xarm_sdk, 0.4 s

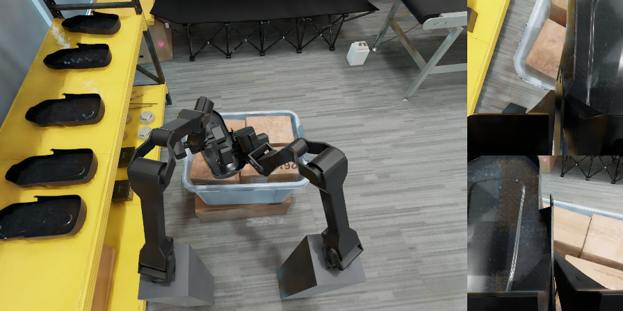R 429 6 23, 75 31 -59, 34 -94 -5, 2. L 411 146 33, 23 8 -97, 35 -94 1, 3. Camera -125 36 860, 52 -1 -86, -7 -100 -3
right.set_servo_cartesian([429.3, 5.9, 23.4, -175.0, -53.6, 16.0])
right.set_gripper_position(23)
left.set_servo_cartesian([410.9, 146.2, 33.3, 179.6, -14.2, 20.3])
left.set_gripper_position(28)

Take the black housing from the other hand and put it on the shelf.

right.set_servo_cartesian([428.8, 5.7, 23.1, -175.0, -53.7, 16.0])
right.set_gripper_position(440)
left.set_servo_cartesian([410.9, 146.2, 33.3, 179.6, -14.1, 20.3])
left.set_gripper_position(0)
